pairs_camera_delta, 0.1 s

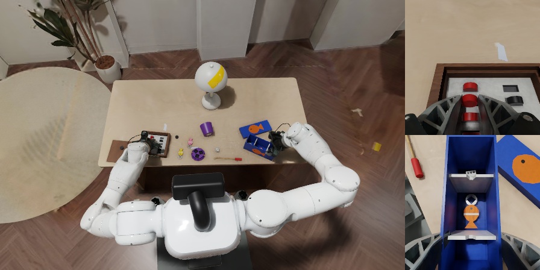R 349 69 1309, -34 28 90, 45 -79 41, 60. L -289 29 1373, 7 -25 97, 99 9 -5, 18. Camera 1251, 0 -47 -88

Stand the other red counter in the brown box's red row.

R: position x=+0 y=+0 z=+0 rotation rx=+0.0 ry=+0.1 rz=-0.1 grip=-11 | L: position x=+1 y=+1 z=+3 rotation rx=+0.0 ry=+0.2 rz=+0.1 grip=-14
